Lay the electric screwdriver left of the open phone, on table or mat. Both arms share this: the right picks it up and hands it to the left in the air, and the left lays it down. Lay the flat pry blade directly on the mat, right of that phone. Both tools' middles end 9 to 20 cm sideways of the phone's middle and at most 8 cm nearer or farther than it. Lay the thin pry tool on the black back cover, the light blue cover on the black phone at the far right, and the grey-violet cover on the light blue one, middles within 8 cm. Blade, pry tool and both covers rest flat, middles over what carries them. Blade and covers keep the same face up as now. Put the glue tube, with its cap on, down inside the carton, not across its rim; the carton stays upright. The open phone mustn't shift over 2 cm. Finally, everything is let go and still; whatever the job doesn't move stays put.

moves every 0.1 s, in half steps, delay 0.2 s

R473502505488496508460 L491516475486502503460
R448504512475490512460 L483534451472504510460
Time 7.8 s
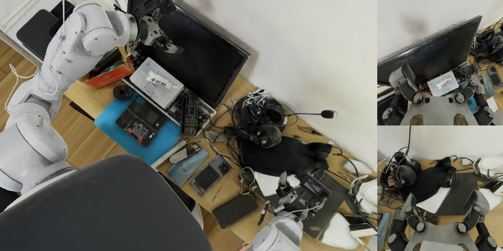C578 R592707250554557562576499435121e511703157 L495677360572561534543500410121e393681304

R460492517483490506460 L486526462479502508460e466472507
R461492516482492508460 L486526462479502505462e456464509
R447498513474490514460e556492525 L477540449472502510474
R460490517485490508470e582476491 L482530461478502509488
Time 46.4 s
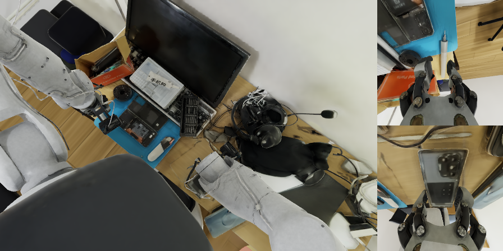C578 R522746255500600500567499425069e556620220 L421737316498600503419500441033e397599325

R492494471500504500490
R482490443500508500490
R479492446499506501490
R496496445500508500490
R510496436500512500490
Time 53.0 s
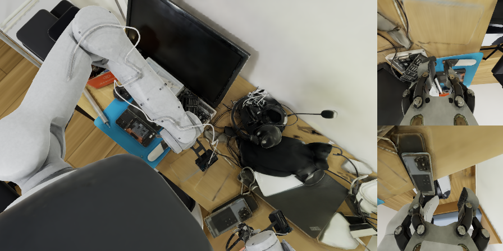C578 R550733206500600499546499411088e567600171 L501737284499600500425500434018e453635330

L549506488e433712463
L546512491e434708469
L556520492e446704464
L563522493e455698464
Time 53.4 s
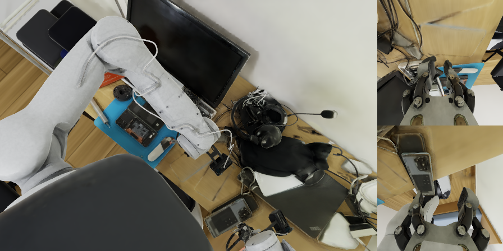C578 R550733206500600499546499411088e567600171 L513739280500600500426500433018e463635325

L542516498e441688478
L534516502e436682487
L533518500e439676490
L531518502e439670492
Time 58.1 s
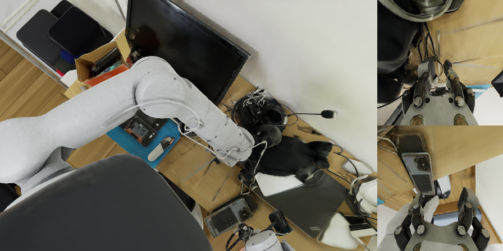C578 R550733206500600499546499411088e567600171 L535750277500600499428500431018e487629299

L492504509
L495506509
L493508510e504496493
L493508507e505494488
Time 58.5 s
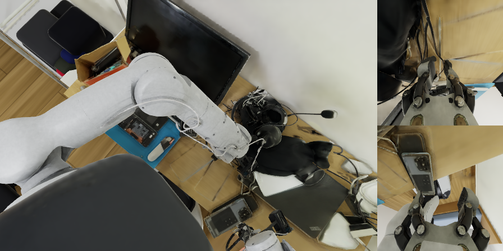C578 R550733206500600499546499411088e567600171 L534750279500600499428500431018e486627300

L497506506
L499508501
L500508500
L500510500
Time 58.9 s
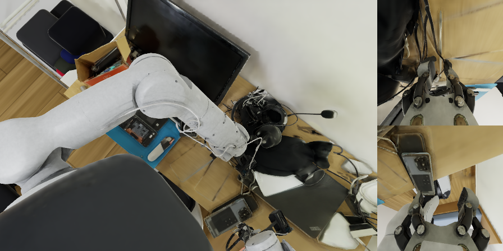C578 R550733206500600499546499411088e567600171 L533752280500600500428500431018e487627299

L500506500
hold
hold
hold
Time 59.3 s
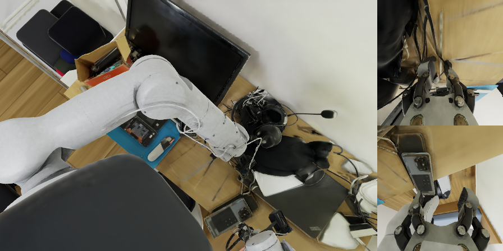C578 R550733206500600499546499411088e567600171 L533753280500600500428500431018e487628298

L499500499500500500483
L499500499500500500483
L500500500500500500494
hold
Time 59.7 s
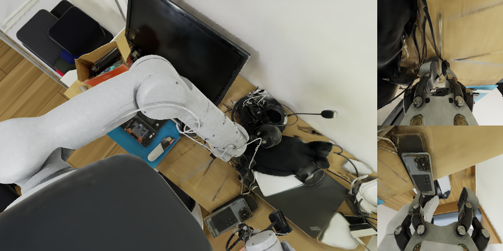C578 R550733206500600499546499411088e567600171 L533753280500600499428500431006e487628298

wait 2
L501494501
L503488503
L493490493
L484494482
L478494477
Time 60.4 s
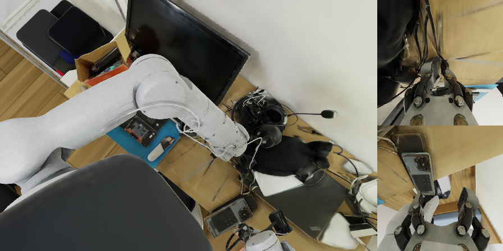C578 R550733206500600499546499411088e567600171 L533752280500600500428500431004e487627299

L479490478
L482470481
L485450484
L487436488
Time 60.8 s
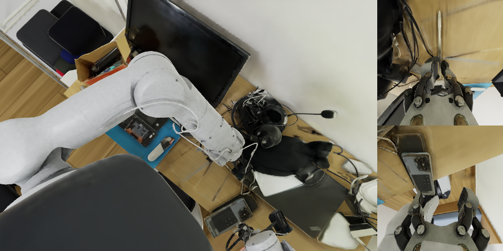C578 R550733206500600499546499411088e567600171 L528749275500600499428499431004e486622299

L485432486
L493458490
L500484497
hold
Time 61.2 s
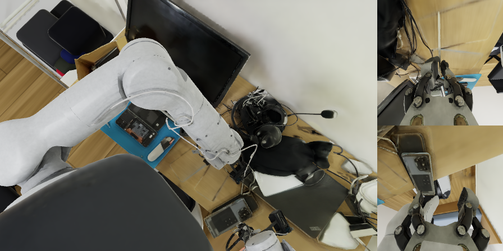C578 R550733206500600499546499411088e567600171 L526739273500600499428500431001e484615300

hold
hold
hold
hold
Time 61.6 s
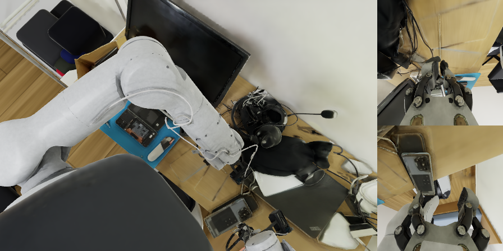C578 R550733206500600499546499411088e567600171 L526738273500600500428500431000e484614300

hold
L500524500500500500516
L501544499500500500516
L499548499501498501513
L499540499
L500532500
L500528500
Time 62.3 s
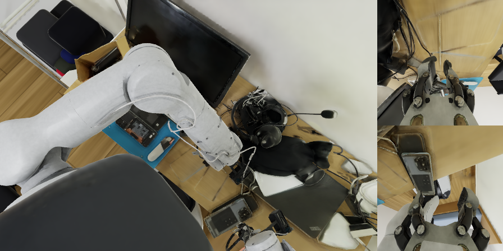C578 R550733206500600499546499411088e567600171 L526745273500600500428500430016e486619299

L500522500
L500518500
L500514500
L500514500
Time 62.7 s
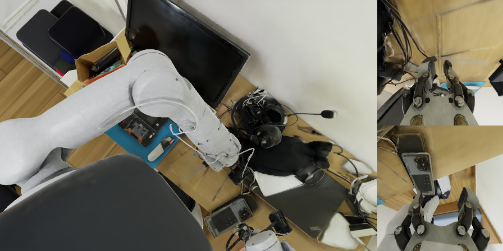C578 R550733206500600499546499411088e567600171 L526749273500600500428500430016e487623299

L500510500
L500508500
L500508500
L500510500
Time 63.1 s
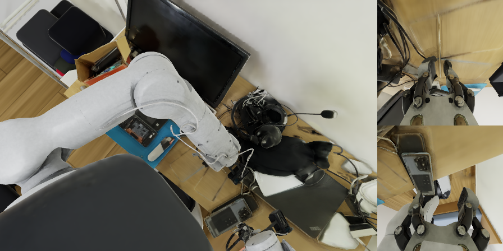C578 R550733206500600499546499411088e567600171 L526751273500600500428500430016e487624298

L501510501
L501508501
L500504500
hold
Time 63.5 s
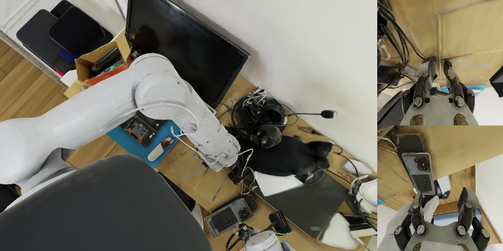C578 R550733206500600499546499411088e567600171 L526753273500600500428500430016e487625298

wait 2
L499504499
L499504499
L499504499
L499504499
L499504499
L499504499
L499504499
L499504499
L499504499
L499504499
L499504499
L499504499
L499504499
L499504499
L499504499499500501484
L499504499499500501484
L500504503500500500493
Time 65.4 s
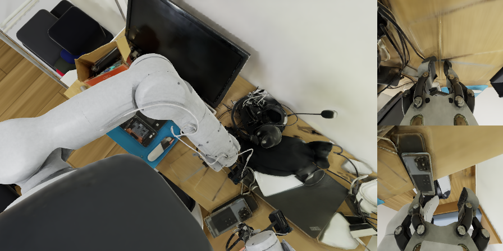C578 R550733206500600499546499411088e567600171 L526753273500600500428500430012e487626298

hold
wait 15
L499494501
L497486500
L491462495
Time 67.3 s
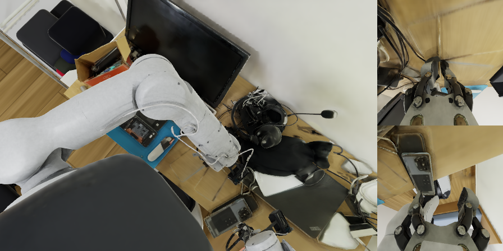C578 R550733206500600499546499411088e567600171 L526753273499600500428499431003e487625298

L485444489
L482434487
L480434487
L488458492
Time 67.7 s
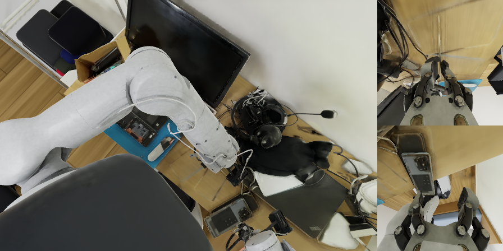C578 R550733206500600499546499411088e567600171 L523745271499600500428499430003e486619299

L499484499
hold
hold
hold
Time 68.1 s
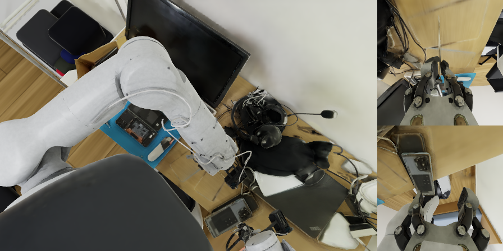C578 R550733206500600499546499411088e567600171 L521739270499600500428499431003e484613301

L470496497500492500498
L442494492500486500498
L429494486500488500498
L432498505500492500498
L433502525499494501498
L441504538
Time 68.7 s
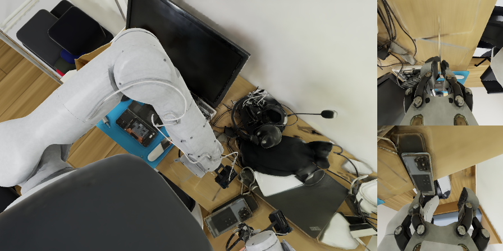C578 R550733206500600499546499411088e567600171 L511738269500600500434500425003e481610304

L446504540
L448506547
L447508554e462496541
L465506535e473502529
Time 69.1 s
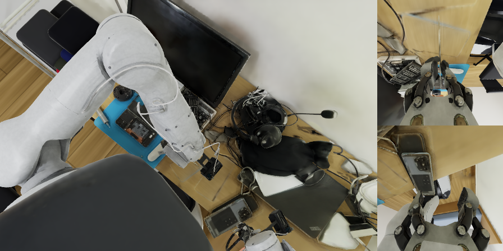C578 R550733206500600499546499411088e567600171 L499739276500600499435499424003e476608309

L463508534
L455508543
L444508555
L464506533
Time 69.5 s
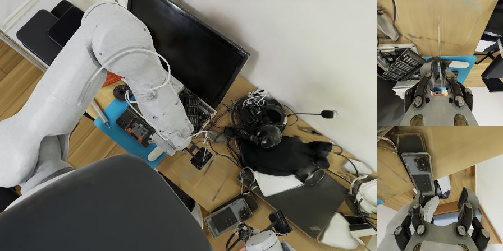C578 R550733206500600499546499411088e567600171 L490740286500600500436500424003e469607316

L463506534
L456506541
L444508555
L464506533e468500522
